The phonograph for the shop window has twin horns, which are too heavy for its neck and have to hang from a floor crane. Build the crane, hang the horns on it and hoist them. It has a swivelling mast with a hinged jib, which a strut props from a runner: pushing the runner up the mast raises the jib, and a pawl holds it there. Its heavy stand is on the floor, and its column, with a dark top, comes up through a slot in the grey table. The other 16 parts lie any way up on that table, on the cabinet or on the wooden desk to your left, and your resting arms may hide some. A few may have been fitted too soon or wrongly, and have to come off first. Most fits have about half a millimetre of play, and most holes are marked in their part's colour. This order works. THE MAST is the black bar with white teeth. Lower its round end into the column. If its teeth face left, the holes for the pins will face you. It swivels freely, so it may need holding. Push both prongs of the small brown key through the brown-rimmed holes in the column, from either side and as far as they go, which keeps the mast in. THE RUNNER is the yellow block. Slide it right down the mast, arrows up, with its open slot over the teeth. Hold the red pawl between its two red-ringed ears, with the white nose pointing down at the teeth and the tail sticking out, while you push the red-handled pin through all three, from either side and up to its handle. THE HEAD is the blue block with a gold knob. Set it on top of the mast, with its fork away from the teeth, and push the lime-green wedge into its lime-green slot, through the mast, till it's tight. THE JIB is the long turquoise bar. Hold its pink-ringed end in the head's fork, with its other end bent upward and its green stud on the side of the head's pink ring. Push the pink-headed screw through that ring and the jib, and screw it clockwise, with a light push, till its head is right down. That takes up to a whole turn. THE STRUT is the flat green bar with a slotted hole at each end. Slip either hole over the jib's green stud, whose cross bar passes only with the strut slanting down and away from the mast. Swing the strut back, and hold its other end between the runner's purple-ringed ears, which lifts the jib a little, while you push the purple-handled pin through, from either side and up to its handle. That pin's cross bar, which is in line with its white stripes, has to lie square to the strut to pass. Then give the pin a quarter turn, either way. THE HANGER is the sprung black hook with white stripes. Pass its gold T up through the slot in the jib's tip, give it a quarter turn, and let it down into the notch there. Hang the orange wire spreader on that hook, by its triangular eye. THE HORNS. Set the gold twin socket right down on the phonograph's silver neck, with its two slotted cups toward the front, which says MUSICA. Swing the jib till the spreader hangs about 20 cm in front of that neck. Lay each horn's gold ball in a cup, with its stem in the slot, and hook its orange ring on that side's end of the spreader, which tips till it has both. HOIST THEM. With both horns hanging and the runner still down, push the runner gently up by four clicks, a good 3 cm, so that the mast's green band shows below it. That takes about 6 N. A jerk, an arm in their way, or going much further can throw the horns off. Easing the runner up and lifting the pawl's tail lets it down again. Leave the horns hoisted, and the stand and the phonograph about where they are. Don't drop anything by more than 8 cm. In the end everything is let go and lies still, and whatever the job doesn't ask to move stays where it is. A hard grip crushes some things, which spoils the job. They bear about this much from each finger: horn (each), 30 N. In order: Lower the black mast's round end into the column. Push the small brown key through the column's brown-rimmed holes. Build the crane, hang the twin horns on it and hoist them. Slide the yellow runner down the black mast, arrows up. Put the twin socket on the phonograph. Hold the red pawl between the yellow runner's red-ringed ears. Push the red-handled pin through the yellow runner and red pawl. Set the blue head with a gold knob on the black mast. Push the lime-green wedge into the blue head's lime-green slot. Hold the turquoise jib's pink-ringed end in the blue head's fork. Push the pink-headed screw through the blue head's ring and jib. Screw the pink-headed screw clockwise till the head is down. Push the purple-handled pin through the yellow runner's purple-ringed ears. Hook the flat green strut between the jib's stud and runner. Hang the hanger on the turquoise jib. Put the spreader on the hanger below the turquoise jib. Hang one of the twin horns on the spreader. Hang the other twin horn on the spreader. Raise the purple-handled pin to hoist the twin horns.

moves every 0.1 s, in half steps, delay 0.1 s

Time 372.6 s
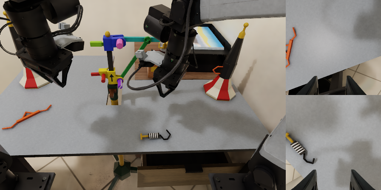C541 R514584353495599510546493589039 L437571345497599513591508458033

R480520475489474474500 L454536501483534474500
R482518476490474472500 L458536508492536472500
R480518475490472472500 L450538512496534472500
R480518475490470470500 L449538510500536473500
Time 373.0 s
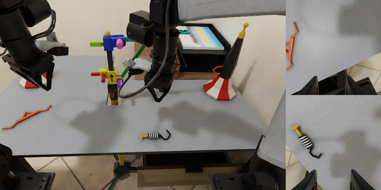C541 R510585349507600505534493594039 L425576349506600507587498452033

R480520475490470470500 L447540509504536474500
R480520475490470470500 L450540508506534475500
R482522476490472470500 L447540503509534476500
R483524474490470470500 L446540499515532477500
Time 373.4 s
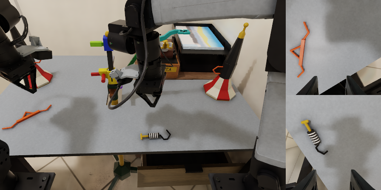C541 R506586344520598502521494598039 L412582351514599508583493445033

R483526474492470471500 L447540497517532478500
R492536472490472472500 L448538491521530479500
R500546473490474472500 L450538487523530480500
R506552473488476471500 L450536485526528483500
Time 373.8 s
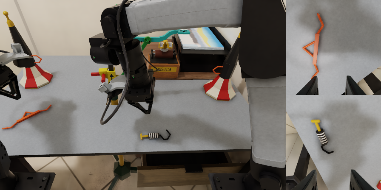C541 R503590341529596501510496599039 L401587350519597513579493439033

R515550477490482478500 L456540481525528487500
R521542485492486483500 L463540477522526490500
R528538490493490488500 L473536477519522491500
R530536490493492488500 L480530484517520491500
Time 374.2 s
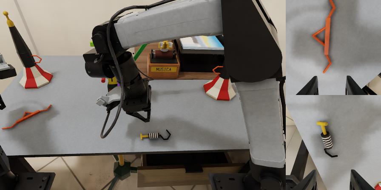C541 R503595339535594500505498600039 L390594346521596518575496434033

R528530490493494488500 L493522489515516490500
R523528492495494490500 L509522498513514491500
R520530496496494493500 L519524506513510491500
R522532496496494493500 L523524507512506489500
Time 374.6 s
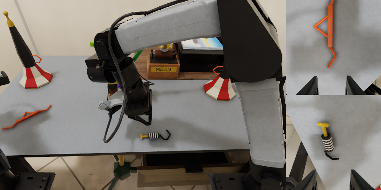C541 R503598338535594500505498600039 L387597344521596520571499430033

R523528494496494493500 L525522507510504488500
R523522492495494490500 L524518511510504488500
R523516492495494490500 L521516515511502491500
R521514494495494490500 L522514517511502491500
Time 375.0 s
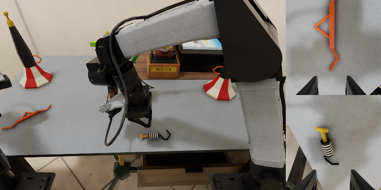C541 R503600338534594501505498600039 L387600346520596521571501429033

R521514494495494490500 L523514515511502491500
R521514494495494490500 L524510511510502488500
R521514494495494490500 L525508506508502488500
R518512495496496493500 L525504506508502488500
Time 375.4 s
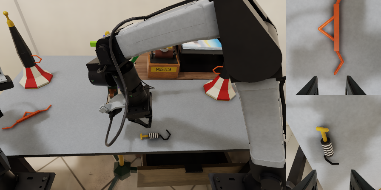C541 R504601338536593500503499600039 L387601347520596522571502429033

R514510496498496493500 L524504505508502488500
R509506498 L524504505508500488500
R504504499 L524504505508500488500
R502504499 L519502506507500490500
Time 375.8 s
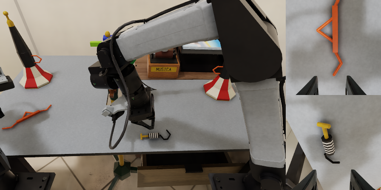C541 R506601338537593500502499600039 L388602347522595523570501429033

L513498506506500493500
L507498504
L504498501
hold
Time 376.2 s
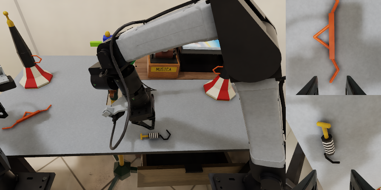C541 R506602338538593500502499600039 L390602347525594525571500429033

hold
hold
hold
hold
hold
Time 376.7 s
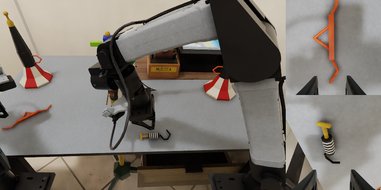C541 R506602338538592500502499600039 L390601347525593525571500429033

hold
hold
R501506498492502500492 L499508502
R499514496485502500492 L501514502
R497520497477498501495 L507530504
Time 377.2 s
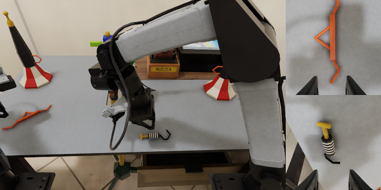C541 R506603338540592499502501600032 L390602348524593526571502429033

R494518500470494504500 L511544505496502501500
R493518502463488506500 L517560507492500500500
R491520503460484507500 L517570505490498499500
R489512501469486507500 L511556497488498498500
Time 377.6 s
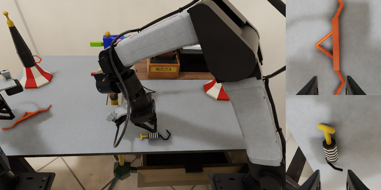C541 R509609338544588483498519598031 L392611351523593527569504428033

R495516496477490508500 L507538492488496498500
R496516493483492508500 L501526496492498500500
R502520492486494506500 L501522496494498500500
R507524490486496504500 L502522494492498500500
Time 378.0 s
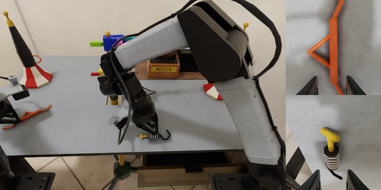C541 R510612337544587479493527596031 L393614351523594527570503429033

R509522490487498502500 L502520494492498500500
R502514492491500503500 L500516494494500500500
R500512494494502505500 L500514494
R500514494496502505500 L502510494497500497500
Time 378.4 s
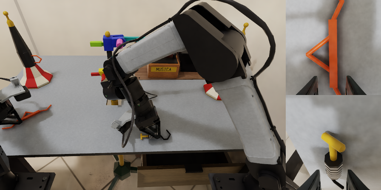C541 R512614336545586477493530595031 L393614351523594526570503429033

R502512494496502505500 L503508497
R500502500500500506500 L503508497
R501498502503496505500 L503508497
R501496502 L503508497
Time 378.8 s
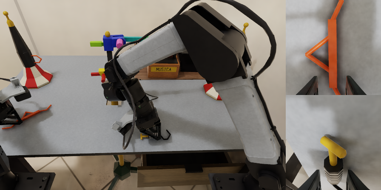C541 R512615336544587477492529595031 L393614351523594526570503429033

L503508497
L503508497
L501504498
hold
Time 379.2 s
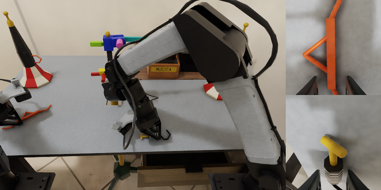C541 R512615336544587477492529595031 L394615351524594525570501429033

hold
hold
hold
hold
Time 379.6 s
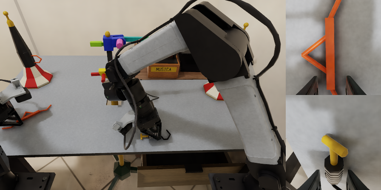C541 R512615336544587478490529595031 L394616351524594525570501429033

hold
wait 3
R498498501500502500469 L499500502500500500467
R498498501500502500469 L499500502500500500467
R499498502500502500486 L499498502500500500489
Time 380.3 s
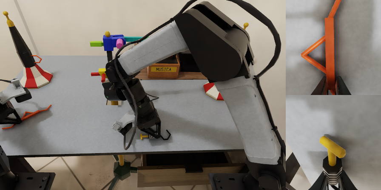C541 R512615336544587478490529595015 L394616351524594525570501429008

R500498500500502500486 L499498502500500500493
R499498502500502500486 L498498501500500500493
L498498501500500500493
hold
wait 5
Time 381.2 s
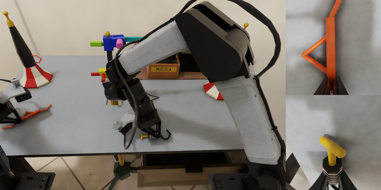C541 R512615336544587478491529595015 L393615351524594525570501429008

hold
hold
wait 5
R496490501501500502490 L496486507503500503493
R491480503 L489472516507500506493
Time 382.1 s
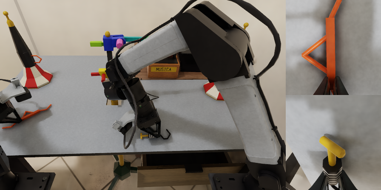C541 R512615337543587478491529595015 L393615351524594525570501429008

R496468501 L489456516508500507493
R501462498 L490446512508500507493
R525430487508500500490 L503418509502506509493
R544400478515498498490 L514394508494512513493
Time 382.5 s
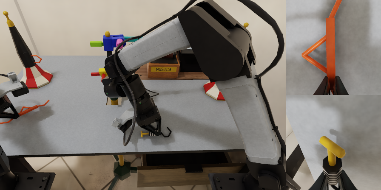C541 R513609336544587477491529595015 L393608352525594524570500428008

R574396470523498499490 L549394519493520523493
R598414466526498497490 L575410522493524531493
R604448466523498494490 L582446506488520532493
R598472471521500492490 L568470495489510530493
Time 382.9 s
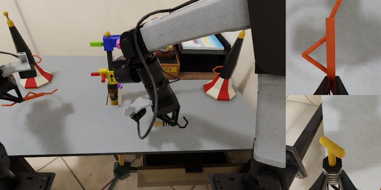C541 R527592330542590488492517598015 L408592355518597514553502415008

R593486475519500491490 L558482488489504530493
R569496485515500492490 L536486492493500523493
R567506485517502499490 L509488498499494516493
R575516481520506502490 L491490502503492511493
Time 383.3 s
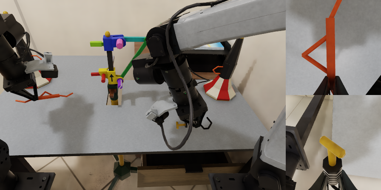C541 R539590327543590495493509599015 L415591353510599508550502414008

R587516474522510504490 L491492502503494509493
R561512485516508503490 L493492502504496507493
R549526490519514508490 L496492501505498506493
R545542488523520515490 L496492501505498506493
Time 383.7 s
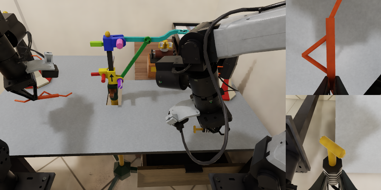C541 R547591324538593501497500600015 L415591353508599508552503414008

R541544489525526522490 L496494501
R528540498526528524490 L498496499
R510538507524528526490
R504538507521528527490
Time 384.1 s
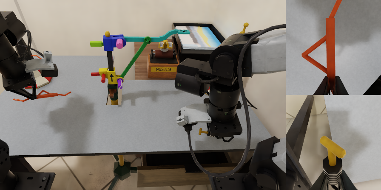C541 R551597324523597511513486598015 L415590353506599510552505415008

R492532512520528531490
R486530512517530532490
R479524515513528533490
R476522516513528535490
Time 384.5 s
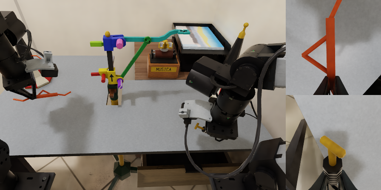C541 R548599328506597523531477592015 L414590353506599510552505415008

R471516521512526537490
R470512522509526538490
R467506526507524540490
R464502529505522539490
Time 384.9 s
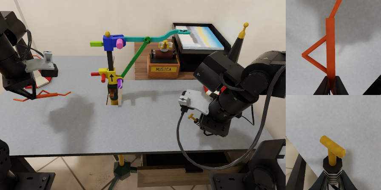C541 R542598336486593535551476583015 L415590353506599510552505415008

R459494534504520541490
R457490539504518543490
R458482542504514541490
R460478542503508538490
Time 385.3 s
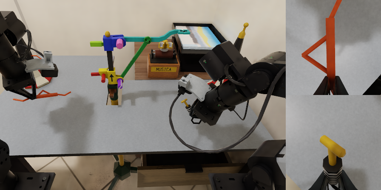C541 R536593345471585544563482576015 L415590353506599510552505415008

R463476539502504534490
R463468547504502535490
R461456555508500536490
R462452558508498536490
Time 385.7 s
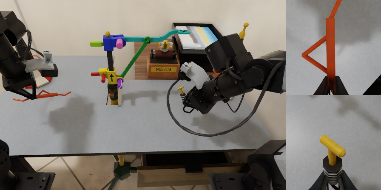C541 R531589353459577549569490572015 L415590353506599510552505415008

R465450561509496534490
R470448564509494534490
R472446567511494534490
R474458544509492526490
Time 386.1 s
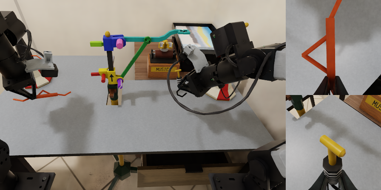C541 R529581365448566555571497570015 L415590353506599510552505415008

R481462544508490523490
R487458557512490524490
R492452571515490525490
R488462548511488520490
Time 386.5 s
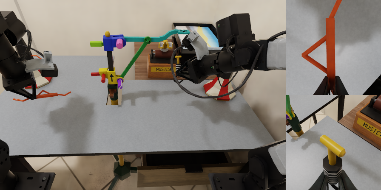C541 R528574376440555559571501571015 L415590353506599510552505415008

R490468539510486515490
R493468538512486514490
R496468541515486513490
R497474532514486510490
